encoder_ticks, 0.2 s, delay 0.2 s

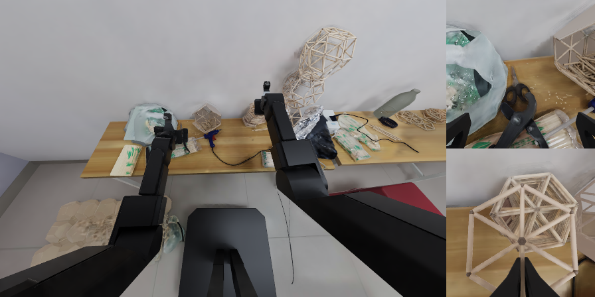R joints -33 0 7 -66 -1 -7 64, 720 -174 191, 58 -3 -81, -2 -100 2, 4. L joints 7 -8 0 86 1 -1 -34, 617 268 157, 85 7 -51, 1 -99 -13, 99. Torso joints 26. Base. Camera 217 24 659, 50 0 -87, 0 -100 0
1672,2045,2128,1296,2036,1965,2774,4,2126,1952,2049,3030,2060,2040,1657,99,26,0,0,2048

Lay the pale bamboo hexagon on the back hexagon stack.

1640,2041,2130,1357,2025,1920,2749,0,2126,1952,2049,3030,2060,2040,1657,99,26,0,0,2048
